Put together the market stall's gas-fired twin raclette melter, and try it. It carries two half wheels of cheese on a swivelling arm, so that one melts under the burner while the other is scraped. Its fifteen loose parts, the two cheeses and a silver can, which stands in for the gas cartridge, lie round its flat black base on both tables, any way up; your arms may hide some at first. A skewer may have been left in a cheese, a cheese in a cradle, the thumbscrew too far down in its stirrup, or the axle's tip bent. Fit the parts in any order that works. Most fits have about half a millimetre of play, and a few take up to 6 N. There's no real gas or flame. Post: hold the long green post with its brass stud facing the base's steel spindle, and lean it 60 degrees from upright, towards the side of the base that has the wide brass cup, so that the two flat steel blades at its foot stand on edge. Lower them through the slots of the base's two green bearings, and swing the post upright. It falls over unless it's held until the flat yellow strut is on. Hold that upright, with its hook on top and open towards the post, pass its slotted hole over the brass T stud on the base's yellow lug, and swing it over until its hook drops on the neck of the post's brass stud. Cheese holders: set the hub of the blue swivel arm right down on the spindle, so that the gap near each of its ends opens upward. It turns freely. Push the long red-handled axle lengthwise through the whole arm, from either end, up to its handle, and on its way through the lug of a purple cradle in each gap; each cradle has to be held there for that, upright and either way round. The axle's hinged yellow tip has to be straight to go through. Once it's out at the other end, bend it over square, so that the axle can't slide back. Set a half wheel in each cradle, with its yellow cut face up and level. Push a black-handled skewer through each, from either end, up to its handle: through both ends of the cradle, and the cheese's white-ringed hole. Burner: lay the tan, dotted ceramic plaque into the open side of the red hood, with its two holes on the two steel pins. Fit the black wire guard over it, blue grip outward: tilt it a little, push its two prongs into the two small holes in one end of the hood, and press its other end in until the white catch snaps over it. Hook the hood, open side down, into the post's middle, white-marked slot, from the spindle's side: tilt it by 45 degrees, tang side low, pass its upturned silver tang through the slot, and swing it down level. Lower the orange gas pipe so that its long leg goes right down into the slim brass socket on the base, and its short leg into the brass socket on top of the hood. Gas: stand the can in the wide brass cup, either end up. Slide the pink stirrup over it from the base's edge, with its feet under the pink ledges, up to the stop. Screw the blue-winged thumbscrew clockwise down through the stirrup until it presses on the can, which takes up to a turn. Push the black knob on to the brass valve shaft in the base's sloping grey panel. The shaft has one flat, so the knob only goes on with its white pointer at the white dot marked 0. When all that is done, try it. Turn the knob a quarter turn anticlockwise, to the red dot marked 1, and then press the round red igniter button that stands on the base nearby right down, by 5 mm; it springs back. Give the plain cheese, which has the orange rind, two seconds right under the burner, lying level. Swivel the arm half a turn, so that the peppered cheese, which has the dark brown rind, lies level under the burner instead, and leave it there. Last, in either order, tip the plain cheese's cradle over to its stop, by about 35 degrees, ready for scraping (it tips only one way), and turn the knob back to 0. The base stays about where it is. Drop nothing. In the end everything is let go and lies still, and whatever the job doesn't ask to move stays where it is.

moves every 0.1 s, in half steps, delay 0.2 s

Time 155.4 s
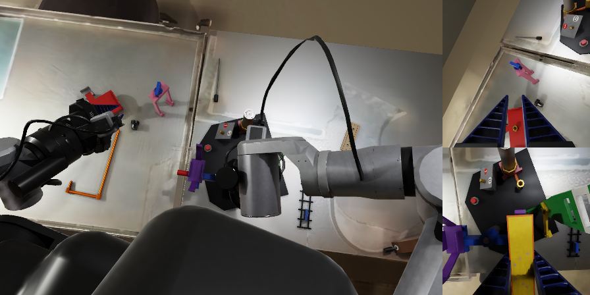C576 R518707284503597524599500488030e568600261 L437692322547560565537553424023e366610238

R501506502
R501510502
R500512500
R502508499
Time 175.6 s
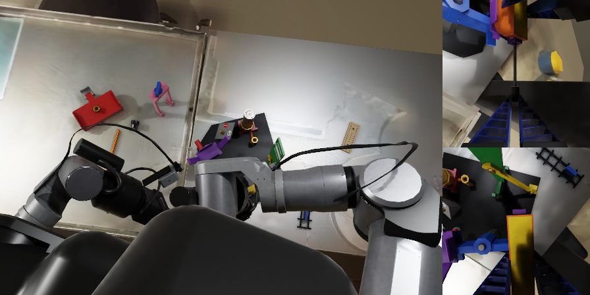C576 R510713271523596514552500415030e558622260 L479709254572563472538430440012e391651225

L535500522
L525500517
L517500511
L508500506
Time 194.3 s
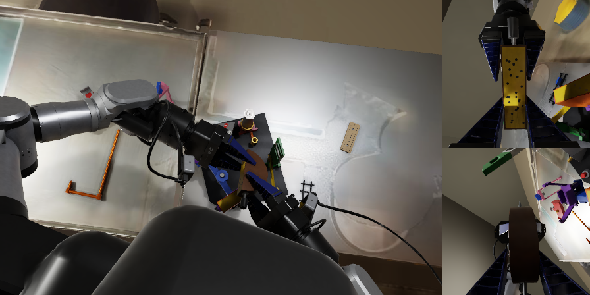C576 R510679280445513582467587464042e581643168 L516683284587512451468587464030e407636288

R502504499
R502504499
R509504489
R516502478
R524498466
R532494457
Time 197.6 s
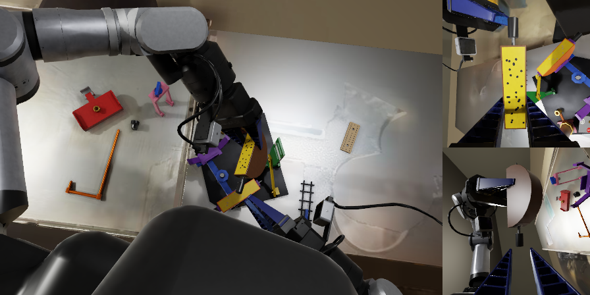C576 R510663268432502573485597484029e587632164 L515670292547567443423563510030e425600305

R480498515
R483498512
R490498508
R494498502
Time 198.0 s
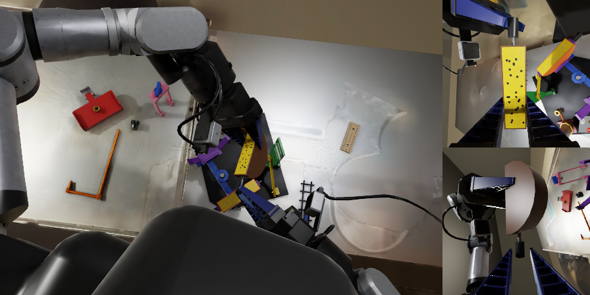C576 R506664272432502573485598484029e587635168 L515670292547567443423563510030e425600305

hold
hold
hold
R498498501499500503471
R500498500501500502471
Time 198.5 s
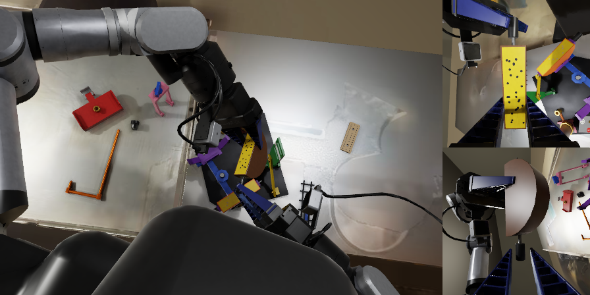C576 R505663272432502573485597484029e587636169 L515670292547567443423563510030e425600305

R500500500501500502486
R500500500500500500488
R500498500500500500488
R500498500500500500488
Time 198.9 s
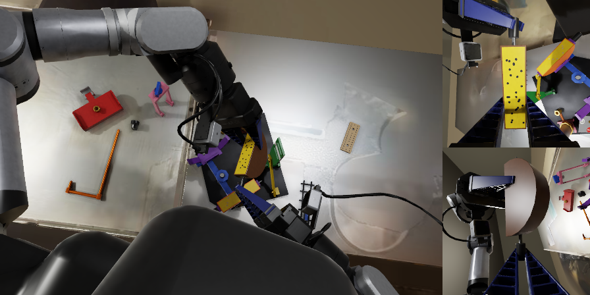C576 R505663272432501573484597484013e587637169 L515670292547567443423563510030e425600305

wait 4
R499498496 L499500504
R497498492 L500502506
R497498491 L503502509
R497498491 L503502509
R498498494 L503500508
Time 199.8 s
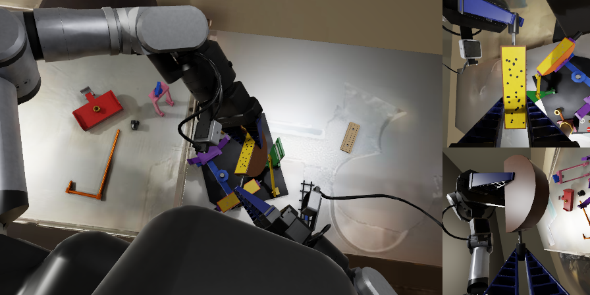C576 R505663271432501573484597483013e587636168 L516671292547567442423563510030e425600305

R498498494 L503500508
R497496492 L503500508
R497496491 L501500510
R499498490 L501502510
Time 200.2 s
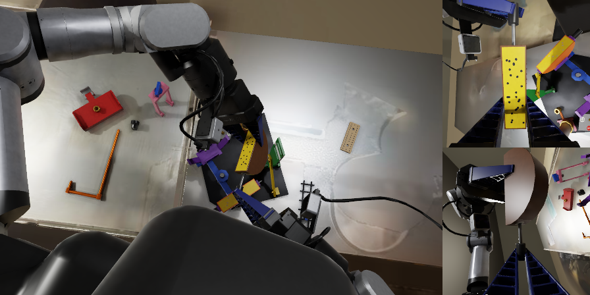C576 R505663270432501573484597483013e586636167 L516671294547567442423563510030e426600305

R500498494 L503502508
R498498494 L503500508
R497498492 L503500509
R497498491 L501502510
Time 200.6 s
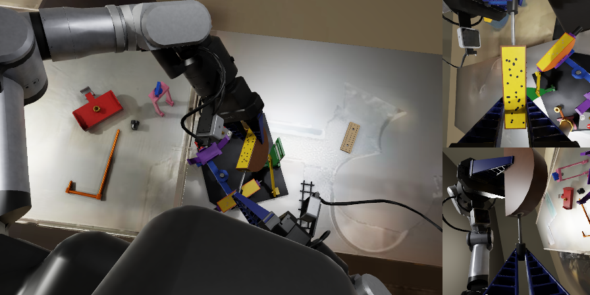C576 R504663269432501573484597483013e586635166 L516671295547567442423563510030e427601305

R497496491 L501500510
R498498494 L503500508
R498498494 L503500508
R499498492 L503500508
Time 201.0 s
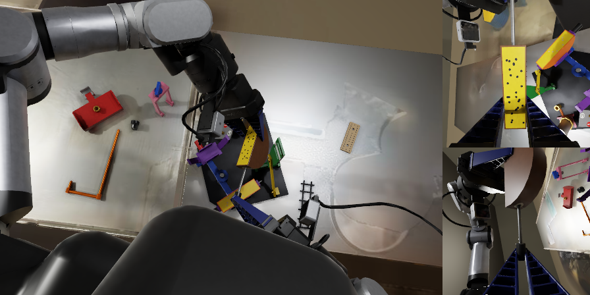C576 R504662267432501573484597483013e586634164 L517672297547567442423563510030e428601305

R499498492 L503500509
R497498492 L504502511
R498498494 L501500508
R498498494 L501500508
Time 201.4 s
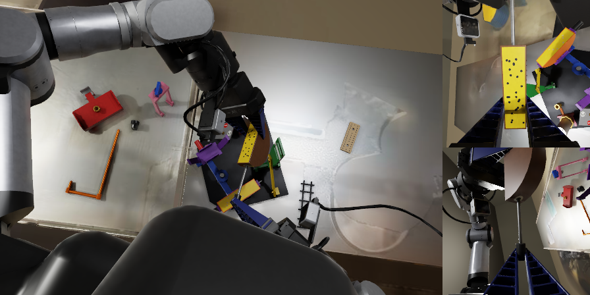C576 R503662266432501573484597483013e585634163 L517672298547567442423563510030e429602305

R497498492 L503500509
R497498491 L503502509
R497496491 L503500508
R498498494 L502500506
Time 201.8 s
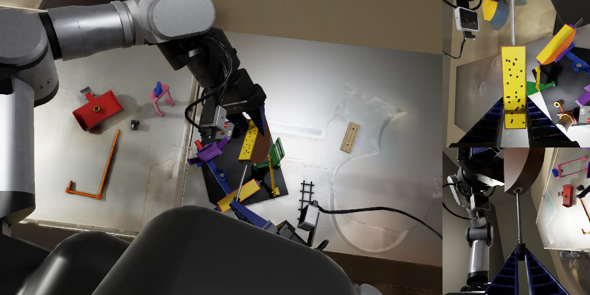C576 R503662264432501573484597483013e585633162 L518672300547567443423563510030e431602305

R500498494 L502500506
R499498492 L502500506
R497498492 L503500508
R497498492 L503500509
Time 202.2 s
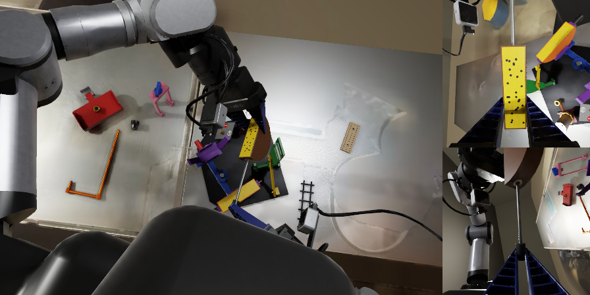C576 R503661263432501573484597483013e585632161 L518673301547567443423563510030e432603306

R498498494 L502500506
R498498494 L502500506
R497498492 L503500508
R499498490 L503500508
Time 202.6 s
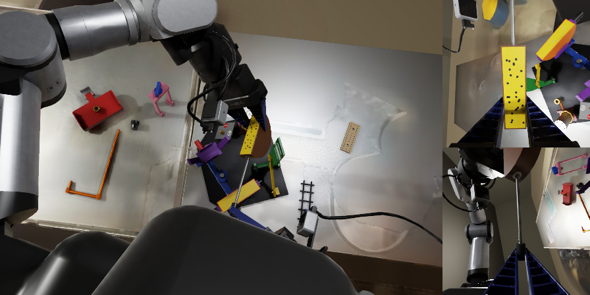C576 R502661262432501573484597483013e584631160 L518673302547567443423563510030e433604306

R499496490 L503500508
R498498494 L502500506
R498498494 L503500508
R497498492 L503500508
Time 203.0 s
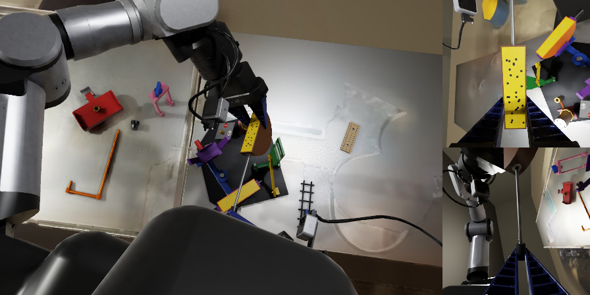C576 R502661260432501573484597483013e584631158 L519673304547567443423563510030e434604305

R497498492 L503500508
R497498492 L505500509
R498498494 L504500505
R500498494 L502498506
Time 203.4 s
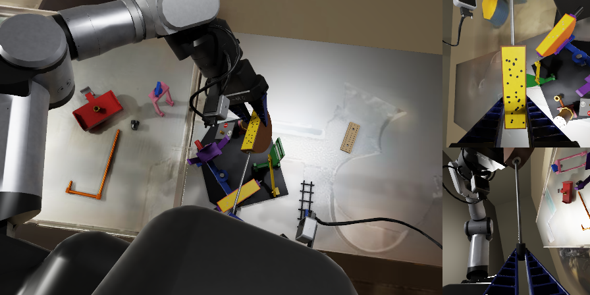C576 R501661259432501573484597483013e583630158 L519674305547567443423563510030e436605305

R499496492 L503498508
R497496491 L505500509
R497496491 L505500509
R498498494 L502498506
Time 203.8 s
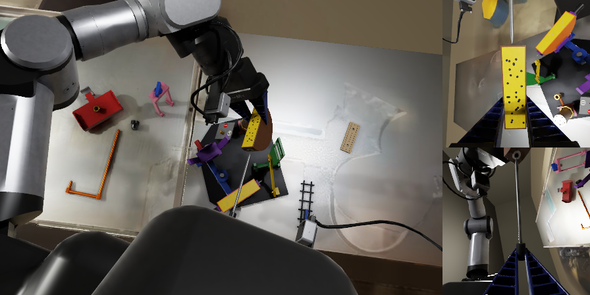C576 R501660257432501573484597483013e583629156 L519674307547567443423563509030e437605305

L501496504
L503496501
hold
hold
